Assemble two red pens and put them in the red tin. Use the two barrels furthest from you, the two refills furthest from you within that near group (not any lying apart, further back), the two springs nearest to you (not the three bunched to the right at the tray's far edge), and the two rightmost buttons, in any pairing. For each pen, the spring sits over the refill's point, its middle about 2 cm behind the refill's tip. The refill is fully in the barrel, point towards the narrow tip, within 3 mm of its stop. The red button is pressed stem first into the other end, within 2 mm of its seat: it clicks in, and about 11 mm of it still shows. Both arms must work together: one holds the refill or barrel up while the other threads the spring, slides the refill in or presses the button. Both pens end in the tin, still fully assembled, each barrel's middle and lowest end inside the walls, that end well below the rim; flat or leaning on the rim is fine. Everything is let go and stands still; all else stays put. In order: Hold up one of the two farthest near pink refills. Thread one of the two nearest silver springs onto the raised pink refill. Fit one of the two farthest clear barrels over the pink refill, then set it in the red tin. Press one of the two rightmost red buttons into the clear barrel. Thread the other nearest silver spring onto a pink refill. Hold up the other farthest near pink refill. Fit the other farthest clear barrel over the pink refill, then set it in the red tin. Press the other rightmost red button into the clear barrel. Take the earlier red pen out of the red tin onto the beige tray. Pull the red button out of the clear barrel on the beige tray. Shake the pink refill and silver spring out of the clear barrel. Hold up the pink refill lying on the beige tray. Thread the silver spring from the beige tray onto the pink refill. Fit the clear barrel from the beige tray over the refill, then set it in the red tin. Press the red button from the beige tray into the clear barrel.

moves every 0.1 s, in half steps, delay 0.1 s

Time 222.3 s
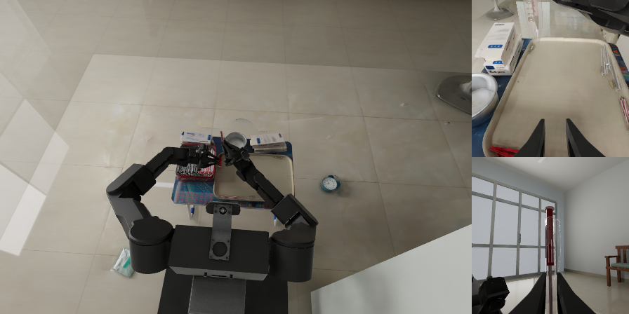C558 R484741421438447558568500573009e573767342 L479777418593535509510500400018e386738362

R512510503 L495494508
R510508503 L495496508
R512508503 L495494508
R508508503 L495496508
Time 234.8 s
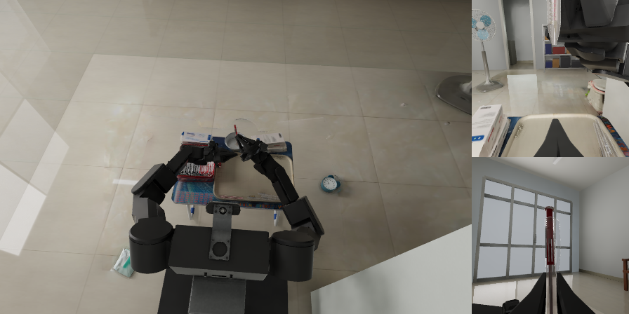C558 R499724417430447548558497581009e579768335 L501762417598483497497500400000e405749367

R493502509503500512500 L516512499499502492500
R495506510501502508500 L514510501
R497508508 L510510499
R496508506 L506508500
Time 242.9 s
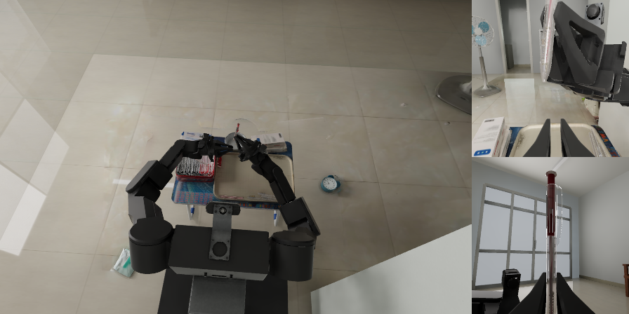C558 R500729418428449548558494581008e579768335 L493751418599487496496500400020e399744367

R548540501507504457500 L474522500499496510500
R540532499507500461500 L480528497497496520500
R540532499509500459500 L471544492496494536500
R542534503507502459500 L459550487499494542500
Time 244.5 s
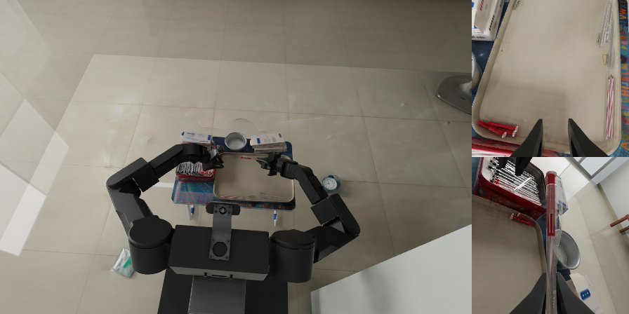C558 R523774416425541552514434573008e605748330 L486777410565576508514498401022e389732368

R486538493508496463500 L530530492496496538500
R484538493508498465500 L526530496496496538500
R478534493508496467500 L528528496498498536500
R472514494505494482500 L514520503499498522500
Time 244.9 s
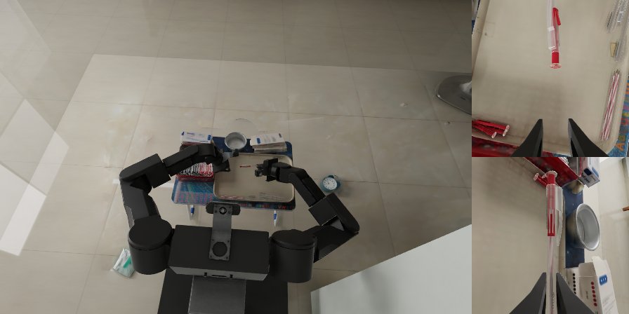C558 R525786414440559554495430572008e604748332 L493781408543590506517498401022e399732374

R472506500505494490500 L502524506501498514500
R478508503507496488500 L489532515501494516500
R476514500505496490500 L487534515501494516500
R476506500504496494500 L497524510501496510500
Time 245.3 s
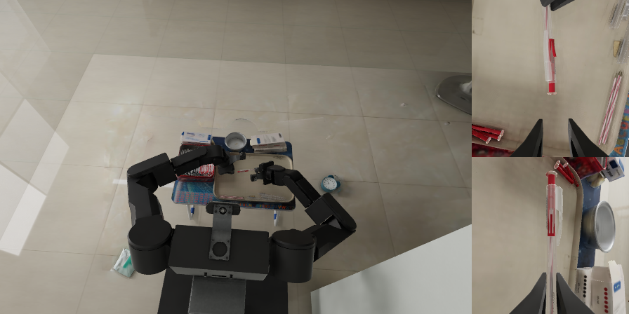C558 R522791413445564554488430570008e602749334 L496785407537593506516500401022e404732376

R480504501 L493522511500496506500
R480502503 L485524513500494506500
R480506501 L483528511500496506500
R482508501 L487528509500496506500
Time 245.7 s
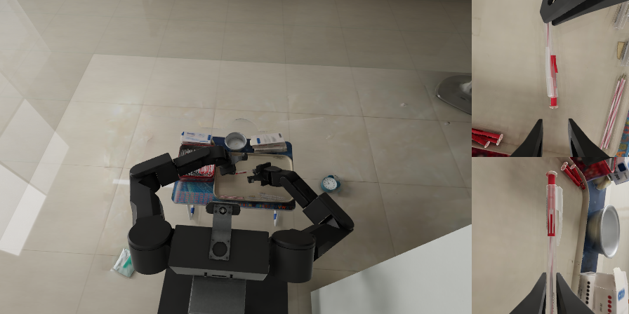C558 R520792413446564554486429569008e600750335 L496786408536593507517501401022e406733377

R484510501 L486530507498496506500
R486514501 L488532505498498506500
R486512499 L486530505498496506500
R490512497 L484526503498496506500
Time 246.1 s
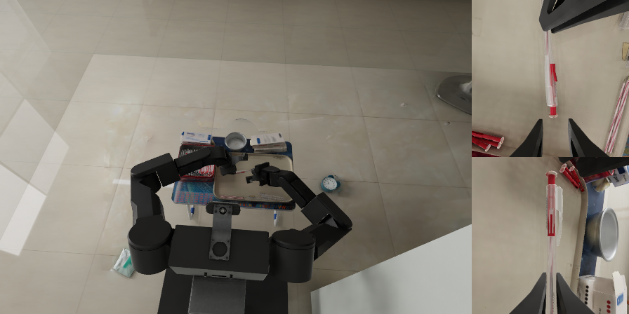C558 R519793414446564555486429569008e599751336 L497787408536593507517501401022e407733377

R492508497 L486522503498496504500
R494506496 L484520505498496504500
R492506497 L484522503498498506500
R492506497 L484520505498496506500
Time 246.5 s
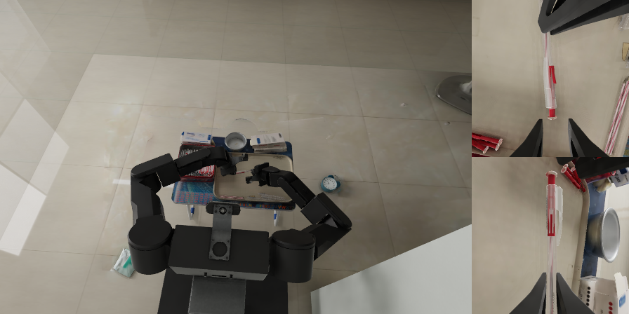C558 R519794414446564555486429569008e599751336 L497788408536593507517501402022e407733377

R494504498 L488516503
L492508501
L494504502
L494502502
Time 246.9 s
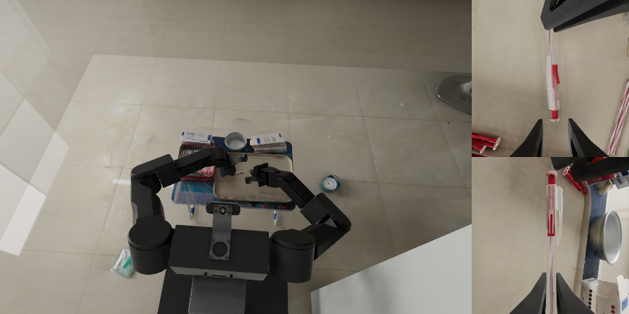C558 R518794413446564554486429569008e599751336 L496790408534594507518500402022e407734377

L496502502
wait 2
L498508500
L500514498
L500514498
L502512496
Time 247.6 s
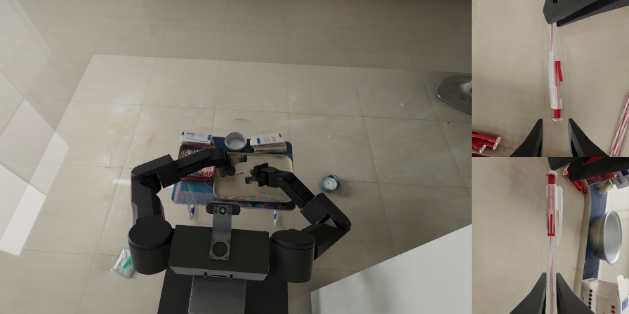C558 R518794413446564554486429569008e599751336 L495792408533594507519501402022e407735377

L504512498
L504510496
L504512496
L506510498
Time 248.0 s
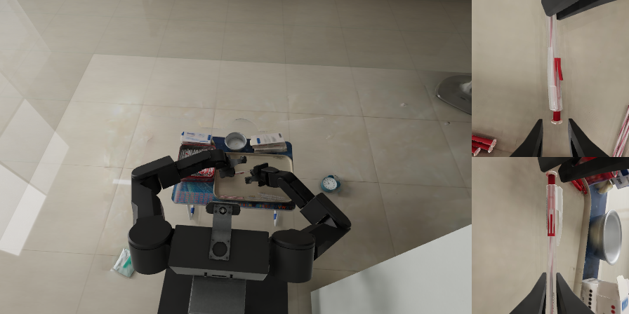C558 R518794413446564554486429569008e599751336 L495794408533594507519501402022e407735376

L506506500
L508502497
L510498495
L510498495
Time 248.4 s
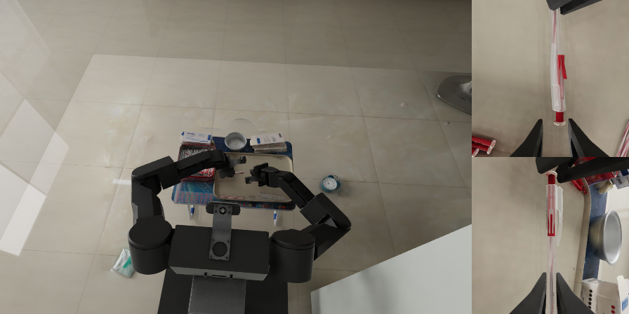C558 R518794413446564554486429569008e599751336 L494795409533594507520501402022e407736376

L510498495
L508498495
L504498498
hold
hold
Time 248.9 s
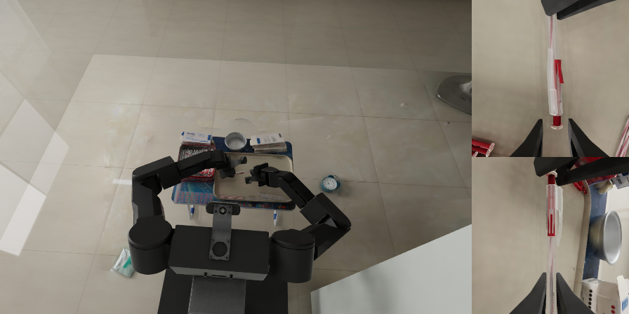C558 R518794413446564554486429569008e599751336 L495795408533594507519501402022e408736376

L502498498500502500495
L502498500500502500495
L502500500500500500491
L500500500500500500492
L500500500500500500494
